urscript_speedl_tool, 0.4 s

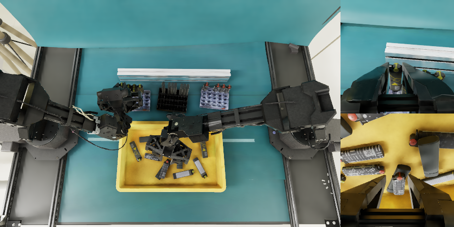R -4 775 57, -12 94 -33, 95 1 -33, 31. L -175 712 325, -9 31 95, 99 -2 10, 18. Camera 806, 1 96 29, 100 -1 0

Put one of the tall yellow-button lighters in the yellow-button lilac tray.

speedl(in_tool([0.000, 0.002, 0.000, 0.00, 0.00, 0.00]), a=5) # right
rq_move(137) # right
speedl(in_tool([0.001, -0.002, 0.002, 0.01, 0.00, -0.01]), a=5) # left
rq_move(235) # left
